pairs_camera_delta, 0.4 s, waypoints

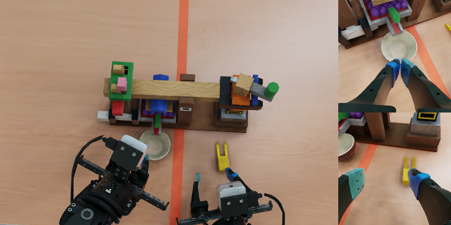R 80 116 862, -20 -75 63, 98 -15 13, 49. L -47 83 853, 38 -43 82, 88 45 -17, 0. Camera 914, 0 -29 -96

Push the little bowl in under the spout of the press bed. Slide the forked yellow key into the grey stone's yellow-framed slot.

R: position x=+18 y=+13 z=+9 rotation rx=-2.8 ry=+5.0 rz=+3.5 grip=+1 | L: position x=+7 y=+19 z=+18 rotation rx=+3.8 ry=+2.5 rz=+4.7
